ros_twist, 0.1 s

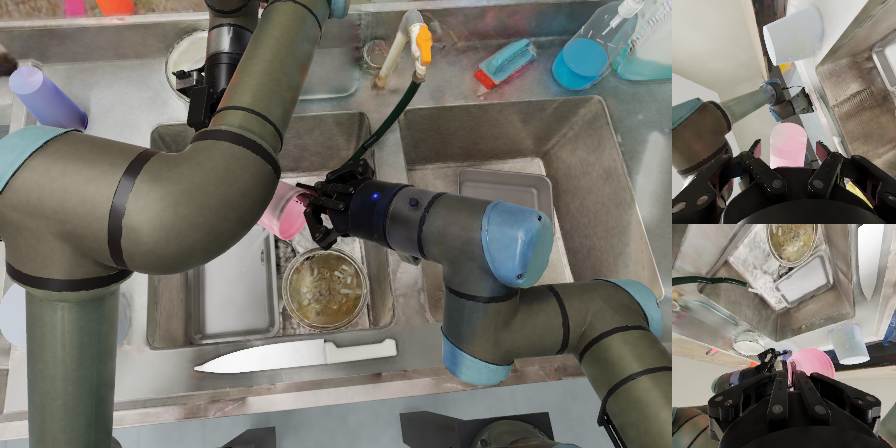R 411 54 563, 47 65 -60, -82 57 -2, 7. L 468 169 527, -99 11 -13, 8 -39 -92, 88. Camera 163 59 1175, 31 -7 -95, -10 -99 4

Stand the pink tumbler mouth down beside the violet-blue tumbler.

right_twist: {linear: {x: 0.000, y: 0.000, z: 0.000}, angular: {x: 0.00, y: 0.00, z: 0.00}}
right_gripper: {position: 0.000}
left_twist: {linear: {x: -0.041, y: 0.004, z: -0.008}, angular: {x: 0.00, y: 0.00, z: 0.00}}
left_gripper: {position: 0.088}
